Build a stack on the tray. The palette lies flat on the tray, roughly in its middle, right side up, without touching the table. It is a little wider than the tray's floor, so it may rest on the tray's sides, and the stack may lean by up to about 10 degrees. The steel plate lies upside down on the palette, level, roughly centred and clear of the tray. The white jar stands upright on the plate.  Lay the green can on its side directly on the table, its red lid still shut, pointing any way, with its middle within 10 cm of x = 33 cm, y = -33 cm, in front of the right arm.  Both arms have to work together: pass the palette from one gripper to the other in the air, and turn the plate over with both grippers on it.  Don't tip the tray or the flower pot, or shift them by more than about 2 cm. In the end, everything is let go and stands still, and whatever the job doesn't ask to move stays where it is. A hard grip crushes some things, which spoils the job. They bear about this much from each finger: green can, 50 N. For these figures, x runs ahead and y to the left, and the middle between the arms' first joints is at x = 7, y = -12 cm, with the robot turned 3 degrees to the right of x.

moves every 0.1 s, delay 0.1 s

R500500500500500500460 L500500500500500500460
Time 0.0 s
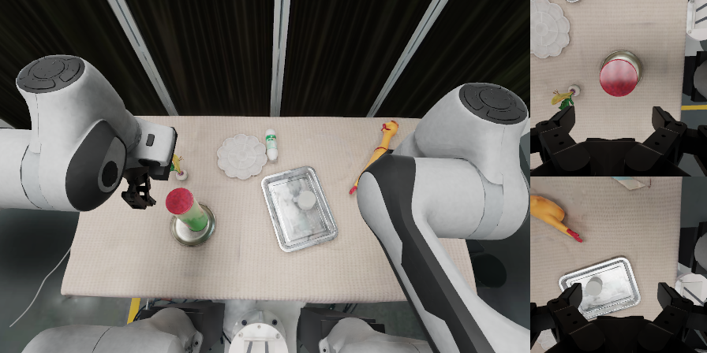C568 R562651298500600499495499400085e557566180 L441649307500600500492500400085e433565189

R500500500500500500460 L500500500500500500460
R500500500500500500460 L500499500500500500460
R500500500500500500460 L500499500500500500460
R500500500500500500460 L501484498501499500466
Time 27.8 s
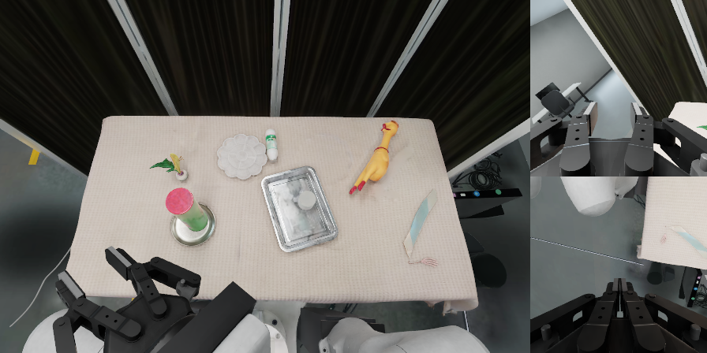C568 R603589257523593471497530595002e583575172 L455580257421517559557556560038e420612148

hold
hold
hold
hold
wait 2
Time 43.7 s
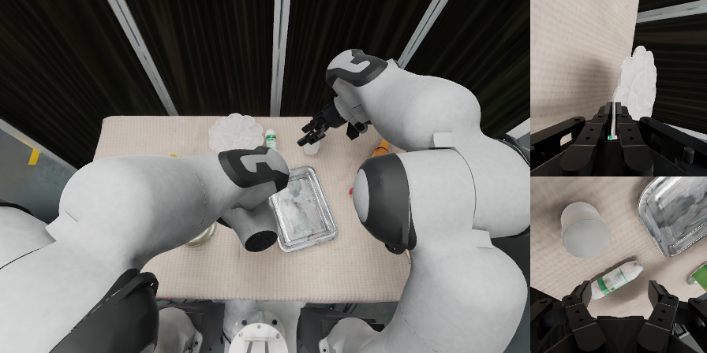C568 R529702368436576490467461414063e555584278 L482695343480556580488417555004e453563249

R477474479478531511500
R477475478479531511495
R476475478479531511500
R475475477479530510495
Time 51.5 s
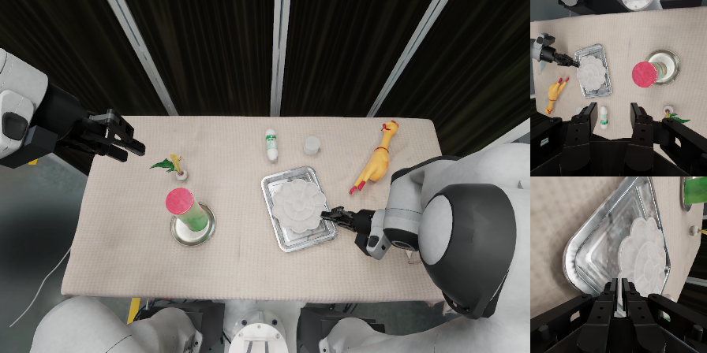C568 R547718307429562532444422527010e564568258 L439619310546589499411546496037e392577193

R501499498
R509499495
R513496492
R520490489
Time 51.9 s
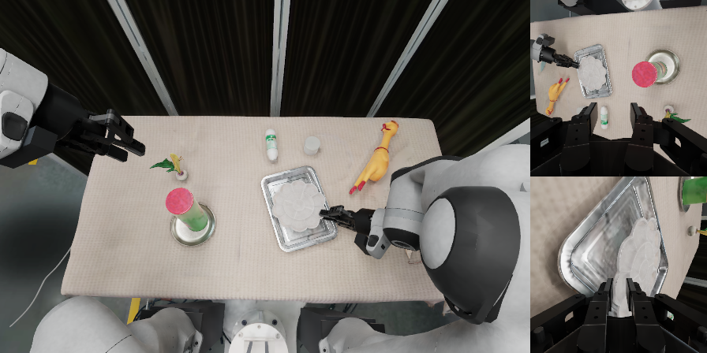C568 R547717307429562533443422526017e565567256 L439619310546589499411546496037e392577193

R526485486
R528466484500499499500
R525448483501499500500
R500445487508492500508
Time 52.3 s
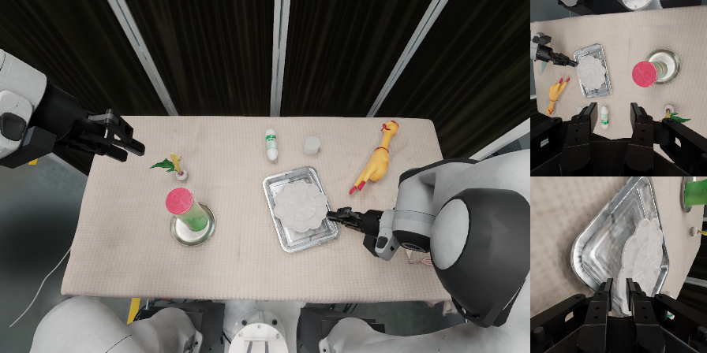C568 R554714305429563531442423525017e566565251 L439618310546589500411546497037e392577193

R475448490515486500508
R452459491520479500512
R439470490523474499507
R433477491524472499511
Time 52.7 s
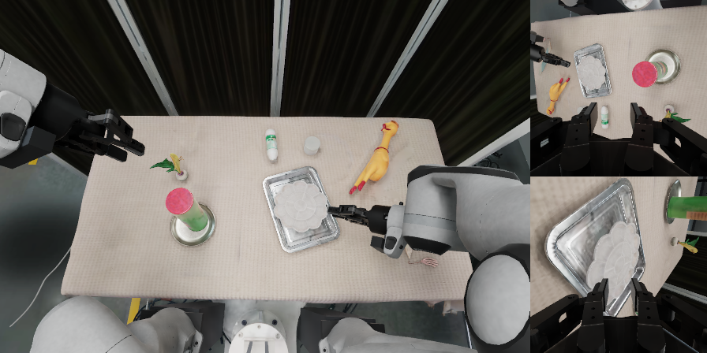C568 R548703306425559531439421505029e566560240 L439618310546589500411546497037e392577193

R433480494525472499507
R434480496526473499511
R436480497526473499507
R438479500526473499510
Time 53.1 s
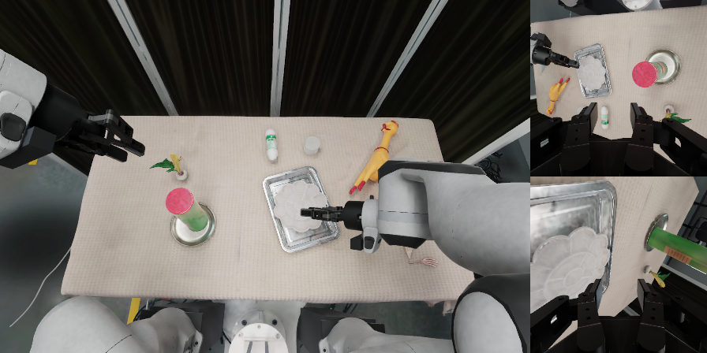C568 R526698305418554521443427463045e562560238 L439619310546589499411546497037e392577193

R438479502526473500506
R438479504527473500511
R439479504527473500507
R439481504526473499511
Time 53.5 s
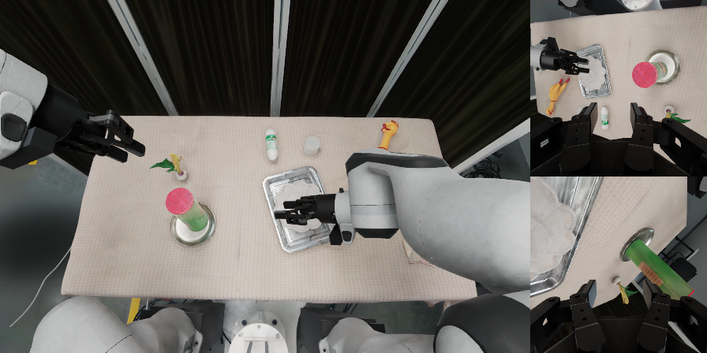C568 R507693305414550511457442430059e558559238 L439619310546589499411546497037e392577193

R439483504526473499507
R440485505526474499513
R440488505526474498508
R441490506526474497513
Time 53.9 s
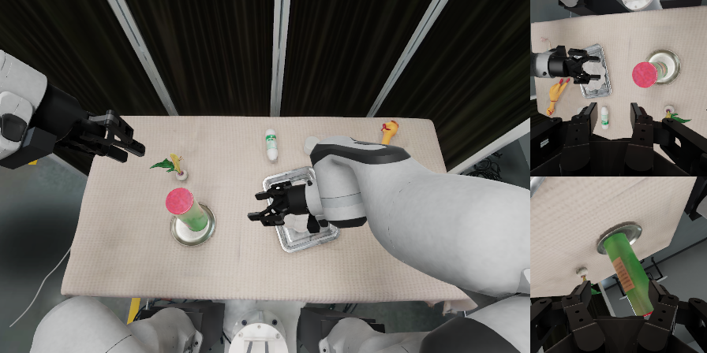C568 R488686305413549500481464409072e553560238 L439619310546589499411546497037e392577193

R441491507526474497507
R447493508524476497511
R453494508521478497500
R466498507517482496500
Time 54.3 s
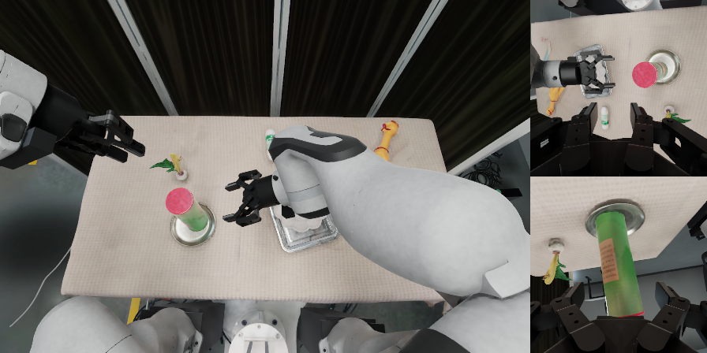C568 R471682306414550492501486401082e549561239 L439619310546589499411546497037e392577193

R476500507513486496500
R489502506508491496500
R497503505505494497500
R503503504503497497500
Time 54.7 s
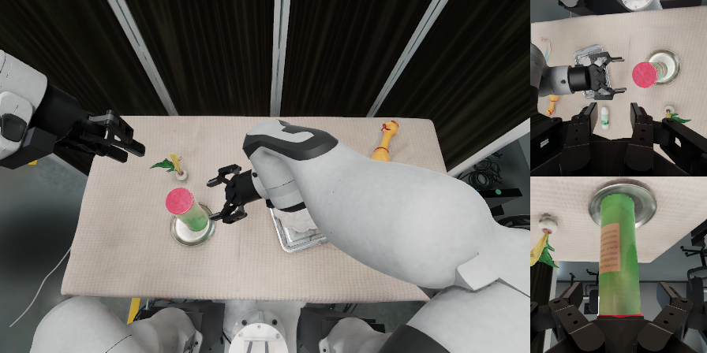C568 R463681307416552488513498401083e546562241 L439619310546589499411546497037e392577193

R504503503502498497500
R505503502501498497500
R504502502501498497500
R504501503
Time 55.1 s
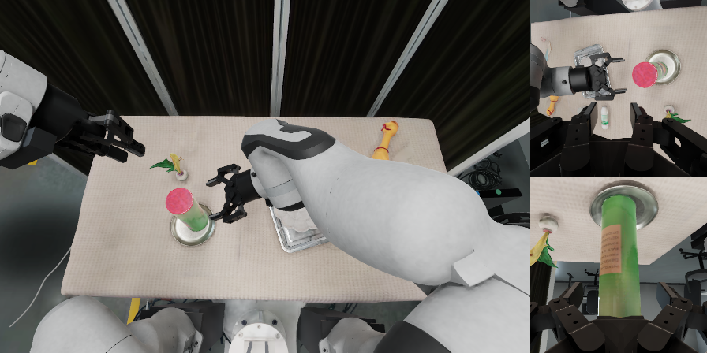C568 R463682307416553487515500401083e546562242 L439619310546589499411546497037e392577193

R503500503
R502500502
hold
hold
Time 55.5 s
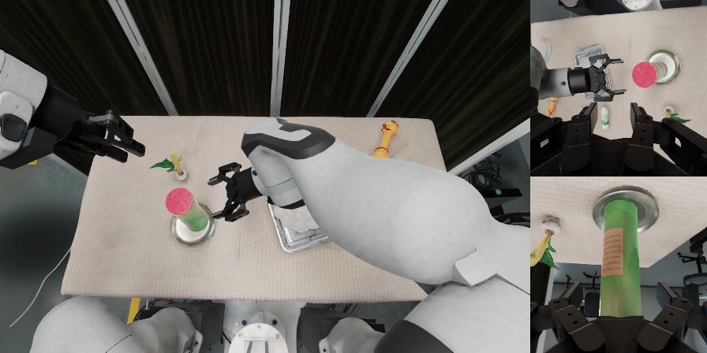C568 R464682308417554487516501401083e546562242 L439619310546589499411546497037e392577193

R498500499
hold
hold
hold
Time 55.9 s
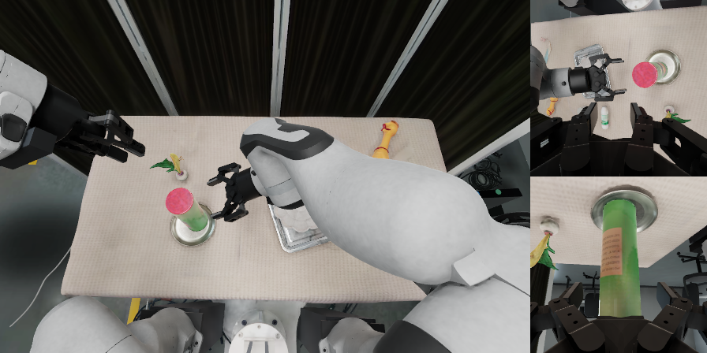C568 R463682308417555486516500401083e546562242 L439619310546589499411546497037e392577193

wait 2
R486510497
R472520494
R461527492
R454531491
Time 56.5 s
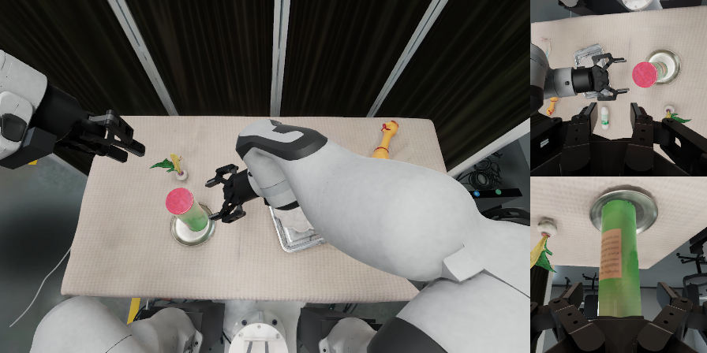C568 R459685306418556486516499401083e543563245 L439619310546589499411546497037e392577193

R458528493
R465523497
R474517501502502502500
R480511504502502503500
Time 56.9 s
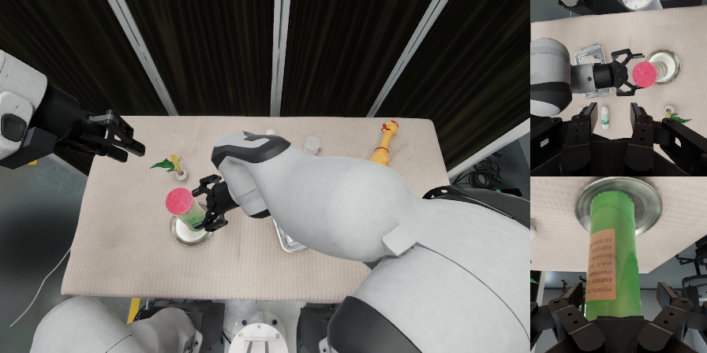C568 R448693303419556484517497402083e537567250 L439619310546589500411546497037e392577193

R487506504502502503460
R491502504502502502460
R494500503502502502460
R495499501502502502460
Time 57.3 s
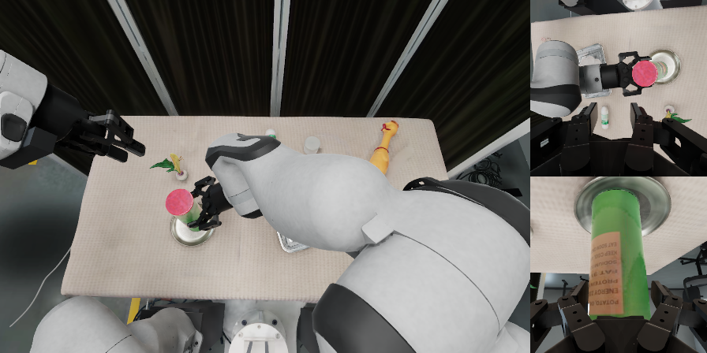C568 R446695304419556485517498401066e535569252 L439619310546589500411546497037e392577193

R495499500502501502460
R495499500502501502460
R496488500501501502460
R498476500
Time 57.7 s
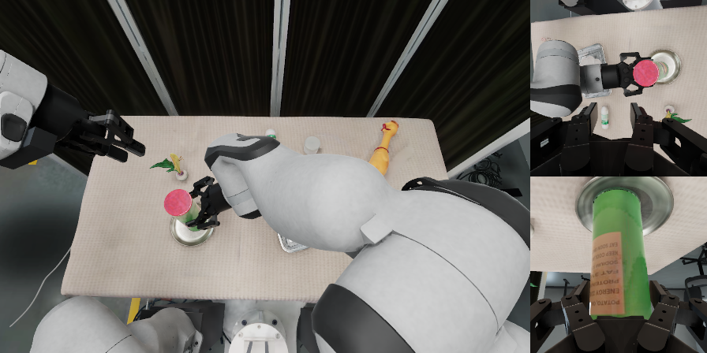C568 R445695304418556486516499401066e535569252 L439619310546589500411546497037e392577193

R500469501
R501462501
R503464500
R505469497
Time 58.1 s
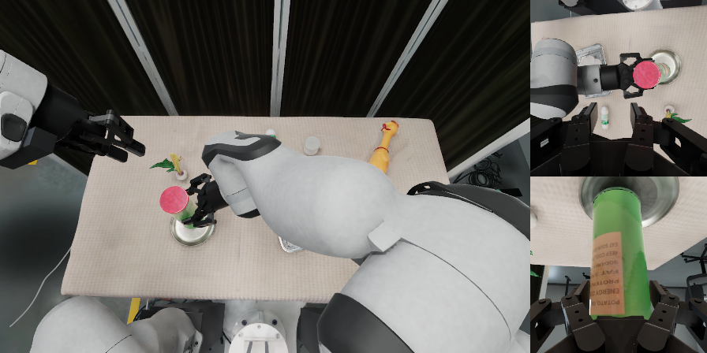C568 R443689306417554487515500401066e536567250 L439619310546589500411546497037e392577193

R507479495
R509486493
R510491492
R510493492
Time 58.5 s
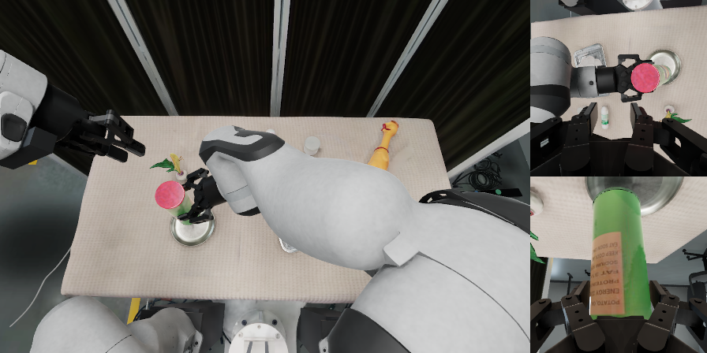C568 R443685306416553488515501401066e537566248 L439619310546589500411546497037e392577193

R510493492
R509492492
R508492494
R506493496
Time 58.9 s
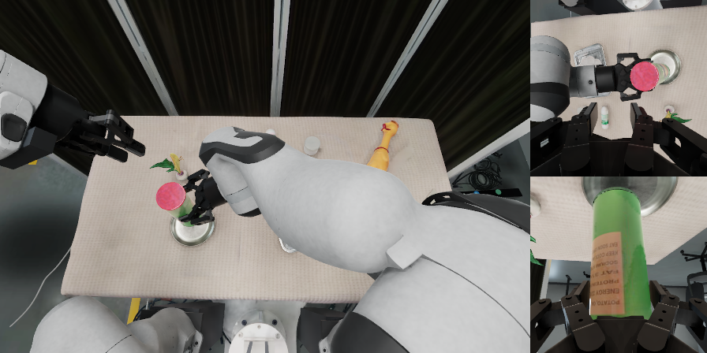C568 R444685305417555487516500401066e538565246 L439619310546589500411546497037e392577193

R504495497
R502498498
hold
hold
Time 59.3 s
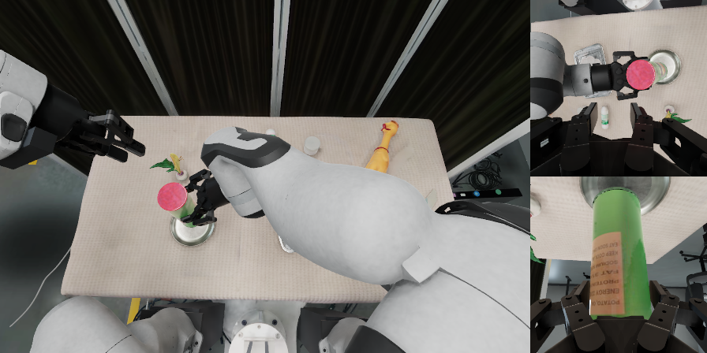C568 R446683304418555487515499401066e539564245 L439619310546589500411546497037e392577193

R498501500
R498501501
R498501501
R498501502
R498501502
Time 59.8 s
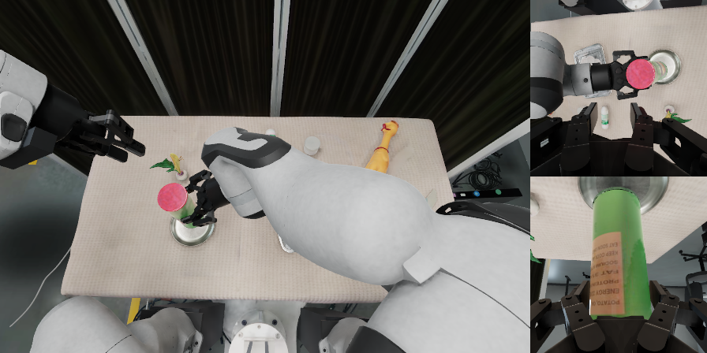C568 R445683304417555486516499401066e540564244 L439619310546589500411546497037e392577193

R498502502
R498502502
R523502493501499489490
R547502484502497477490
R568500476504497468490
R580492470505498464490
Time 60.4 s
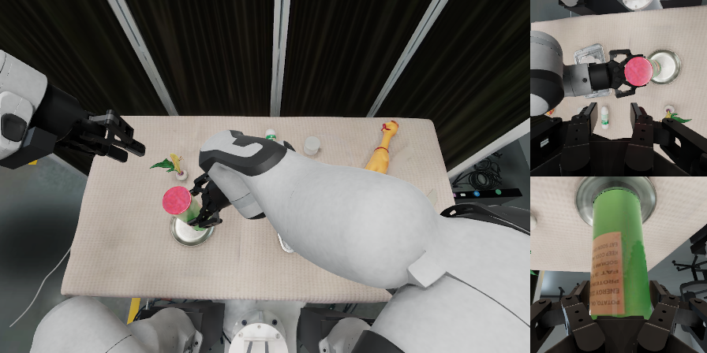C568 R452686302426565482520496402066e541563242 L439619310546589500411546497037e392577193

R585488467506499464490
R587487465507499464490
R587493465508500464490
R586499466508499465490
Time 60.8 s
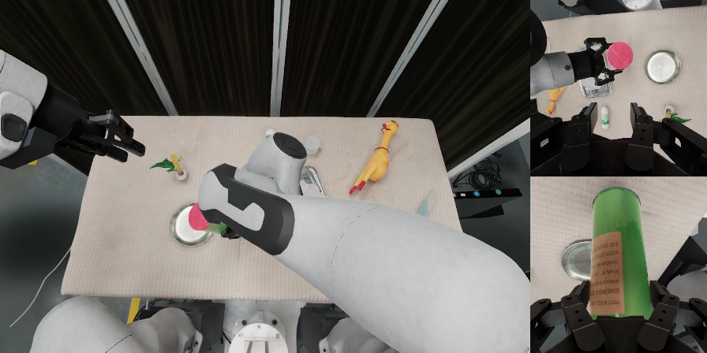C568 R475686293458589481523490403066e549558228 L439619310546589500411546497037e392577193

R584508465507499465490
R583514466506498466490
R581522468506498466490
R579527469506498467490
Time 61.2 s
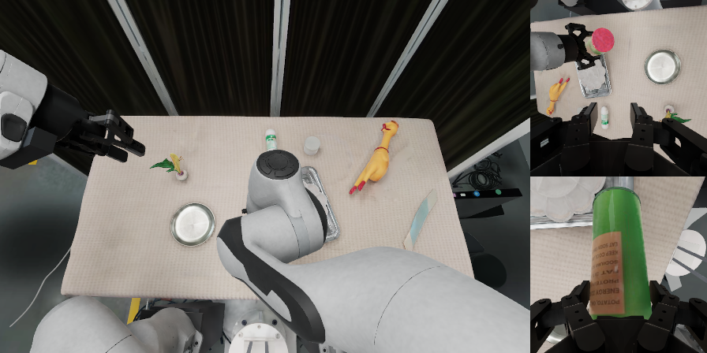C568 R503691282499599485522485404066e554557214 L439619310546589500411546497037e392577193

R577531470506497467490
R575533471506497467490
R573534472506496467490
R570536473505496467490
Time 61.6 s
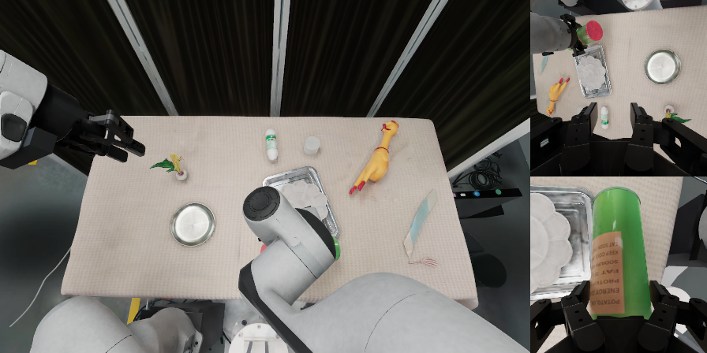C568 R527701273536593490520482404066e552557213 L439619310546589500411546497037e392577193

R551539479503497476490
R532542484501499485490
R512537490499500494490
R499532494
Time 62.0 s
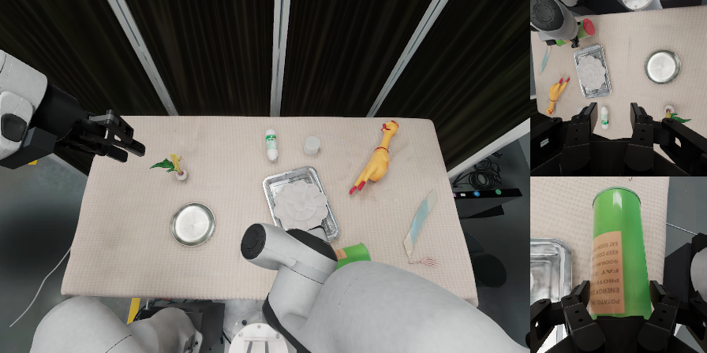C568 R543710268558581495519481404066e548558223 L439619310546589500411546497037e392577193

R491526497
R488520500
R488514501
R490510501
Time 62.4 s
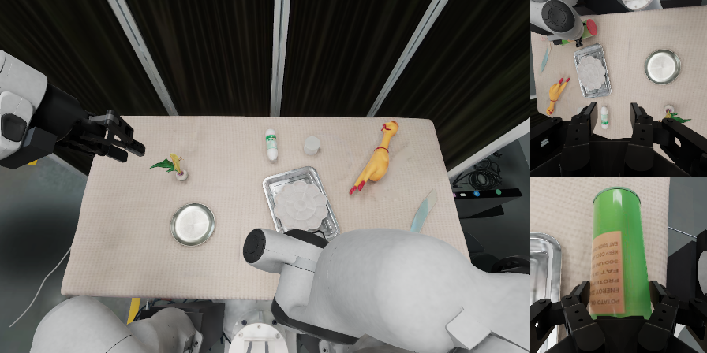C568 R543716267559581494518480404066e547560233 L439619310546589500411546497037e392577193

R491507501500501503519
R492506501500501502519
R493505501500501502519
R493505500500501502512
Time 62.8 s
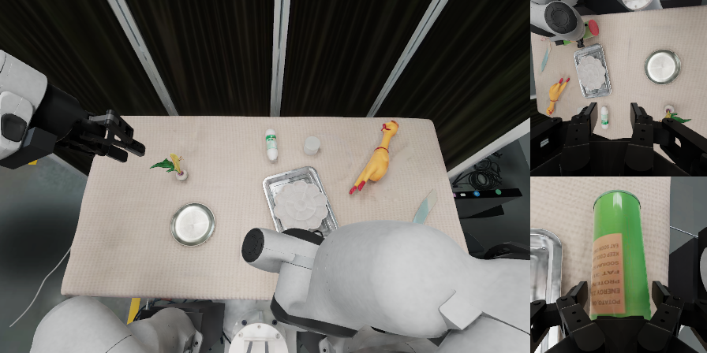C568 R543716268558581494518480404077e547560235 L439619310546589500411546497037e392577193

R492483504499500503500
R492460509499499503500
R485449517498494508491
R479443525498488512491
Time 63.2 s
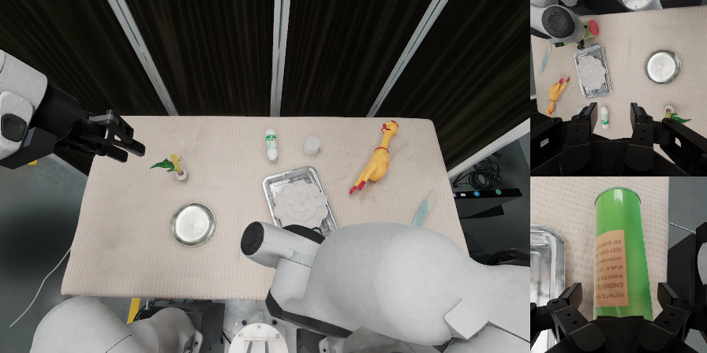C568 R540714269556583490517478404083e547559232 L439619310546589500411546497037e392577193

R470451529497480518481
R464461530495476523486
R458471530493474528476
R454478530491473530484
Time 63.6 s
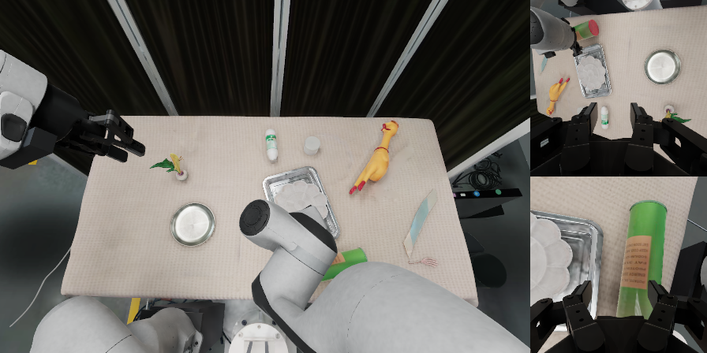C568 R530700280539592496541479411062e551557215 L439619310546589500411546497037e392577193

R451483529491472531475
R449486529491471531482
R447491526493471531481
R445496525494470531490
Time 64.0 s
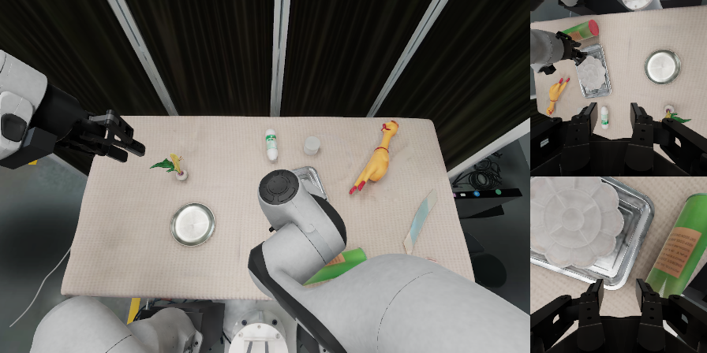C568 R519696289514599496565488425037e554557214 L439619310546589500411546497037e392577193

R444502523496470530485
R443507522498470530493
R443512521501470530491
R443515520503470530500
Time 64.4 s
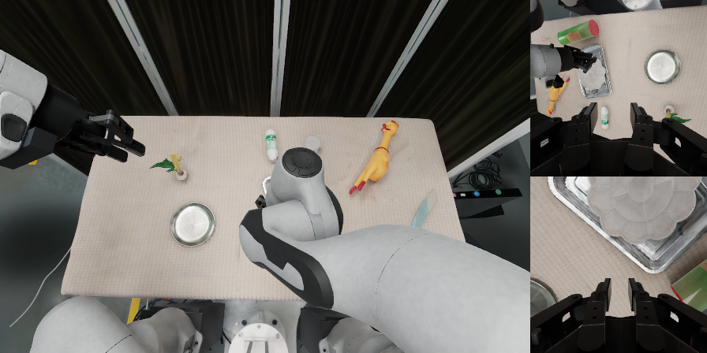C568 R503696296482598491586511450020e553558225 L439619310546589500411546497037e392577193

R443520519506470530500
R445522518507471529500
R457518515507478522500
R456519515508478523500
